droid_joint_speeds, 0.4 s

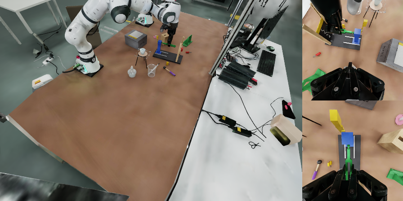R joints 26 48 30 -76 -26 120 -128, 510 23 137, 2 2 -100, -14 99 2, 23. L joints -27 -3 -15 -144 -27 156 55, 392 174 195, 11 -32 -94, -95 -30 0, 0. Camera 860 -1147 876, -22 54 -81, 89 46 7

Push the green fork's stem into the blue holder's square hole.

[-0.01, -0.03, 0.01, -0.05, 0.00, 0.02, 0.02, 1.00, 0.00, 0.00, 0.00, 0.00, 0.00, 0.00, 0.00, 1.00]
